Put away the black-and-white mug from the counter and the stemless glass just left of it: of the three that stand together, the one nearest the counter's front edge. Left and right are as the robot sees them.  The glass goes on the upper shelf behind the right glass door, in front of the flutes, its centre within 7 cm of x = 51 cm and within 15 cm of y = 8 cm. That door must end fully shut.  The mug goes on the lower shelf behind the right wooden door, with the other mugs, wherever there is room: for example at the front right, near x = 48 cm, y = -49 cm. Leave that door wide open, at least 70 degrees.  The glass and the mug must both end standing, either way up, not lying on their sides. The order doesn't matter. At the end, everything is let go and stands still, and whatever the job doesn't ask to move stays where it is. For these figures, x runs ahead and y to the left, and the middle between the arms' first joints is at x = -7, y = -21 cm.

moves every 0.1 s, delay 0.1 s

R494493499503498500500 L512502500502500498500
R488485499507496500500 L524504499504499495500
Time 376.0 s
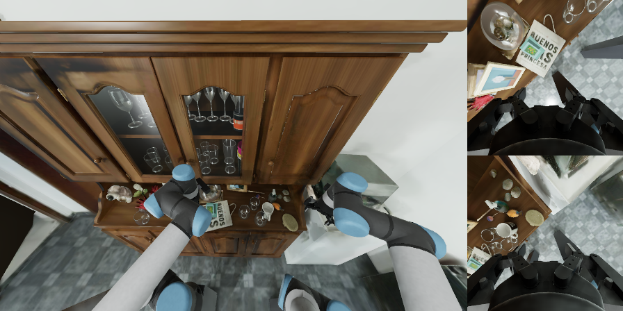C541 R601665317500600503569502428085 L452670331498600498568500426085

R478474498512493500500 L542508499507499491500
R471466498517490501500 L557511498510499488500
R462456497521487501500 L575515497513498484500
R456448496525485501500 L588518497516498482500
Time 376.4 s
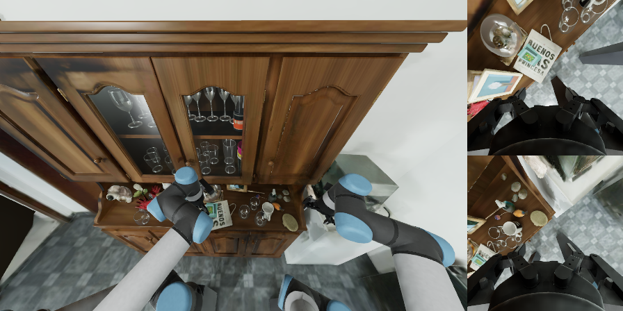C541 R596659317500599514573510433085 L462671332506600505568500427085

R450441495528484501500 L599520498518497480500
R445436495530483501500 L606520498520497478500
R440431498532482502500 L609520498520497478500
R435427502533481502500 L610520498521497477500
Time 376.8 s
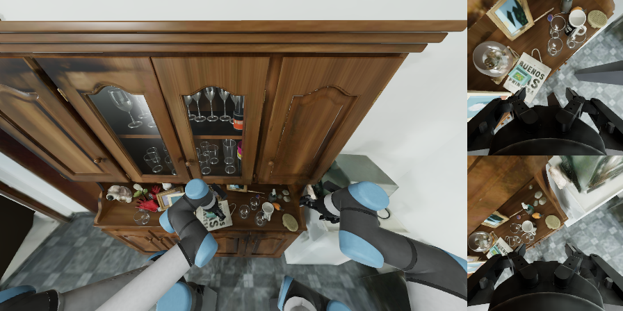C541 R584645317496593536581524447085 L486676331522595521570500428085

R430423509533481502500 L606528499522496477500
R425421515533481502500 L601536500524494477500
R426423520531482502500 L591547501524493478500
R428426523529483502500 L582554502524492480500
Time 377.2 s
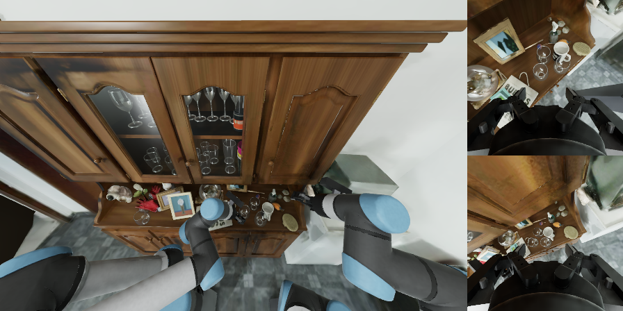C541 R568626320488580559588536469085 L512683332538584539572499431085

R435433523526485502500 L570559502523491481500
R442440522523487501500 L561562502522490483500
R452450519519489501500 L555561502521490484500
R459459517516491500500 L552560503520491485500
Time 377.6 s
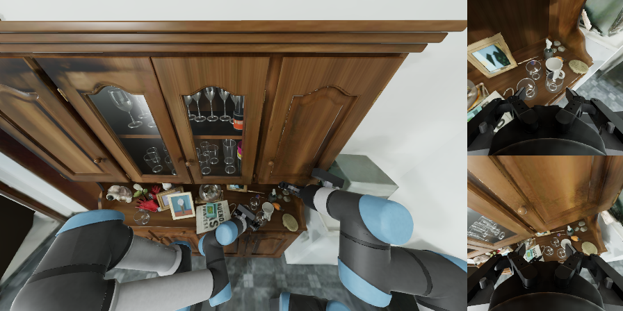C541 R553611326480566572590541488085 L530697333547568557577500436085

R472472512511494500500 L546552503518492487500
R482482507507496500500 L542544503515493489500
R490491504504498500500 L529531502511495492500
R495496502 L518520501507497495500
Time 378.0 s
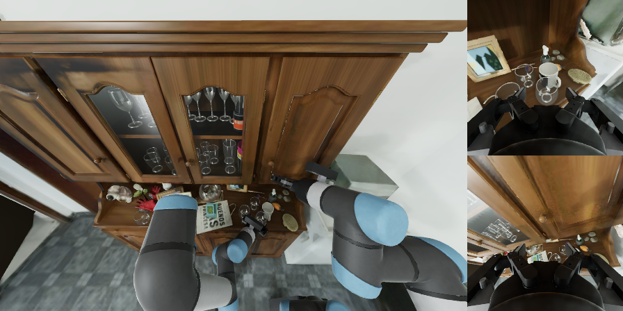C541 R547604329476559577591542496085 L541708333549553569581500442085

R497499501 L509512500504498497500
L504507499
L502504499
L501502499
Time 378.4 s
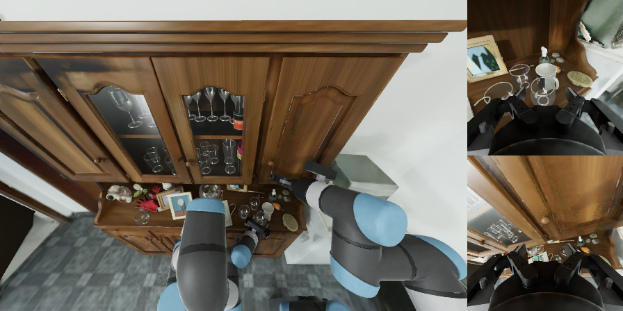C541 R546603329476558578591542497085 L544711333549550571582500443085

hold
hold
hold
hold
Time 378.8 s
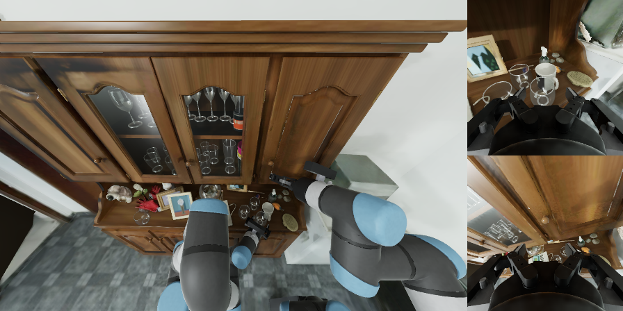C541 R546603329476558578591542497085 L544711333549550571582500443085

hold
L502503509
L504506517
L508511528
L512516535
L513522533
L512527529
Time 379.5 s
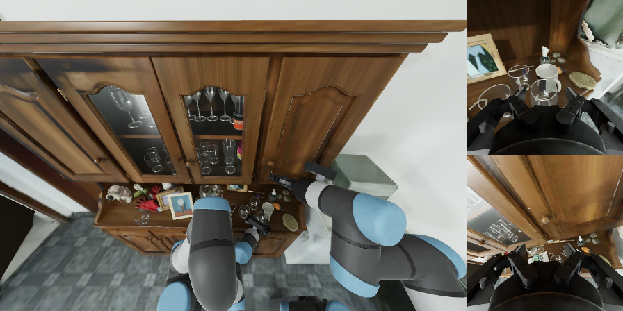C541 R546604329476558577591542497085 L546714339549550571582500443085

L510527522
L508526516
L505519510500500500460
L503513506500500500460
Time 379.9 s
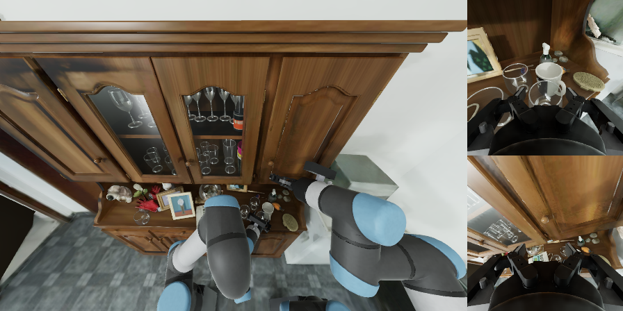C541 R546604329476559577591542497085 L549720344549550571582500443085

L501508503500500500460
L500504502
L500503501500500500460
L500502501500501501460
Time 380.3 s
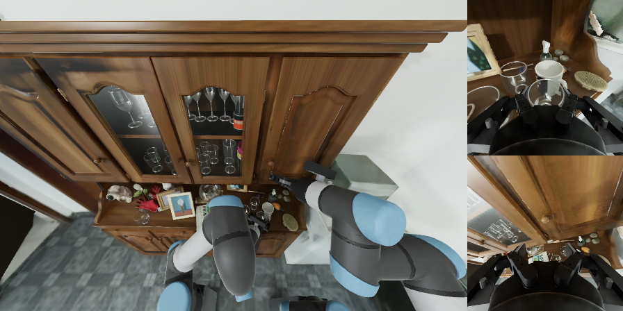C541 R546604329476559577591542497085 L549722345549549571582500443066

L499502501500501501460
L499502501500501501460
L499502501
L499502501
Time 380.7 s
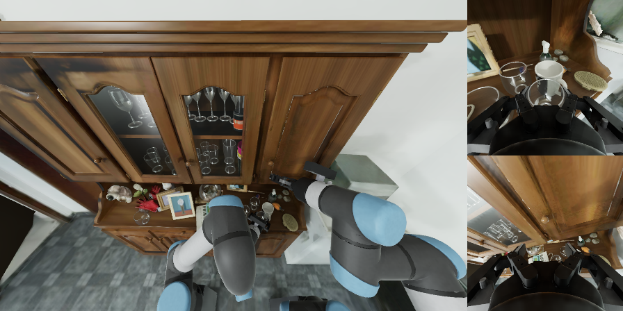C541 R546604329476558577591542497085 L549722345550550571582500443066

L499502501
L499502501
L498492499
L497482498
L496464495500499500490
L495449493
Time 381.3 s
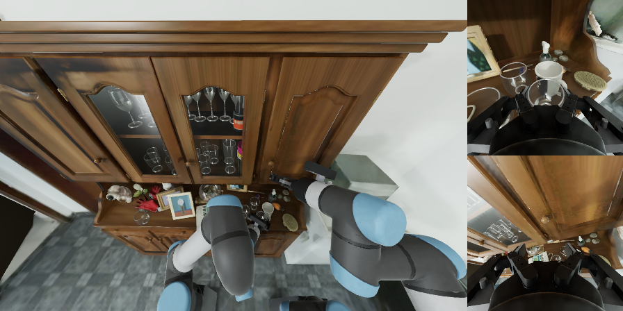C541 R546604329476558577591542497085 L549719345550550571582500443066

L482434487500502500490
L469424481500505500490
L443424473500513500490
L421428465501520500490
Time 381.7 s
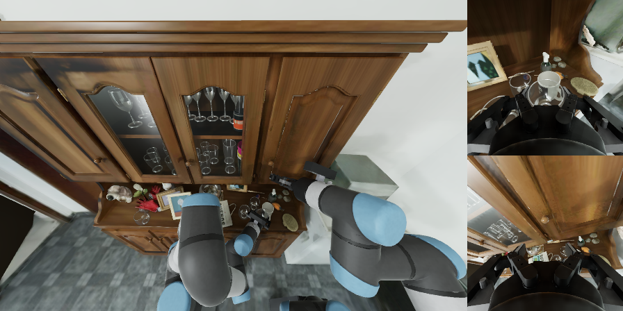C541 R546604329476558577591542497085 L545703342551550570581500441066

L408425466500522500490
L401420469500521500490
L401413478500515500490
L403407485501510499490
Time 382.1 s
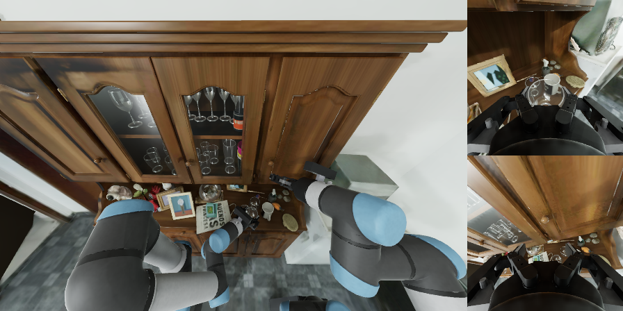C541 R546604329476558577591542497085 L523684335562550560569500428066

L406403491501507499490
L408401494501504499490
R488500502 L409400496501504499490
R475500504499499501500 L410399497501503499490
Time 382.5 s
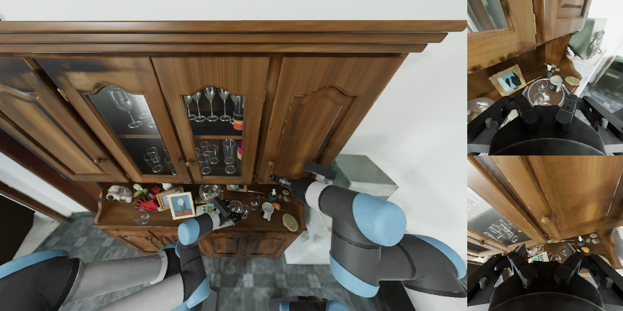C541 R546604329476558577591542497085 L502661334566550557565500424066

R457500507 L410400498501503499490
R442500509498499502500 L409400498501504499490
R425500512497498502500 L412399498501502499490
R412500515496498503500 L414398498
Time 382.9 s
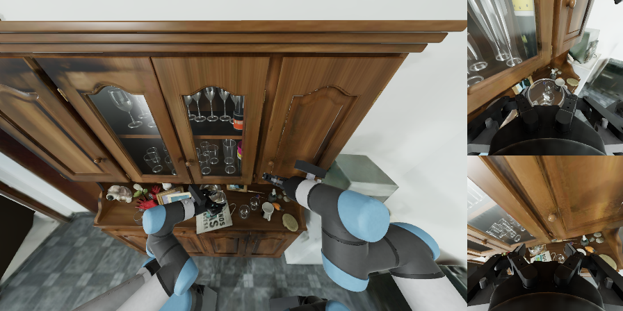C541 R533604332474559576590543497085 L478635335567550555563500422066

R401500518495497503500 L419395498500498499490
R393499520495497503500 L423392498500496500490
R388499521495497503500 L426390499500493500490
R386499522495497503500 L428389499500492500490
